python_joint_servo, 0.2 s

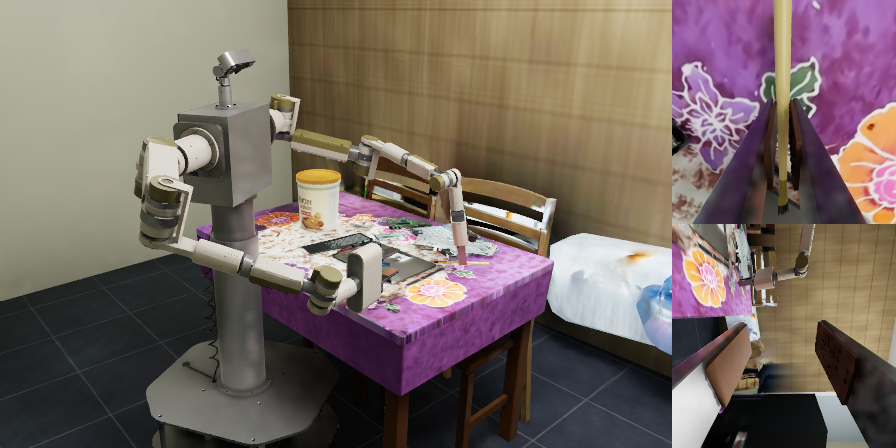R joints -19 36 -71 6 -58 -22, 599 -260 255, 29 96 -1, 0 1 100, 50. L joints 12 79 -42 -77 73 -44, 709 291 45, 16 3 -99, 19 -98 0, 8. Camera 932 -1621 863, -32 89 -34, 94 34 0
right.servo_j([-0.331, 0.625, -1.233, 0.105, -1.004, -0.378])
right.gripper.move(0.050)
left.servo_j([0.215, 1.372, -0.736, -1.346, 1.269, -0.773])
left.gripper.move(0.008)

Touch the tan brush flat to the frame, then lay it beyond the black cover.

left.servo_j([0.248, 1.506, -0.588, -1.335, 1.261, -0.833])
left.gripper.move(0.003)
